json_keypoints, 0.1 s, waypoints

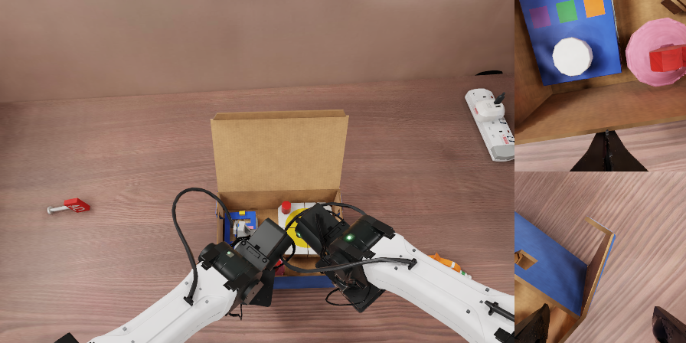R 213 -117 89, 8 -16 -98, -80 -59 4, 63. L 216 78 87, 20 -3 -98, -19 -98 -1, 0. Camera 10 55 898, 49 -1 -87, -4 -100 -1
{"right": {"points": [203.8, -97.6, 207.4, 246.4, -92.3, 87.8, 179.3, -141.8, 90.9]}, "left": {"points": [191.9, 81.0, 204.8, 213.8, 67.8, 87.1, 217.6, 87.5, 87.3]}}

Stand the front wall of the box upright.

{"right": {"points": [204.7, -103.0, 201.4, 244.0, -93.9, 81.8, 188.2, -148.0, 84.7]}, "left": {"points": [191.7, 82.6, 204.1, 212.1, 68.9, 86.2, 216.0, 88.5, 86.3]}}
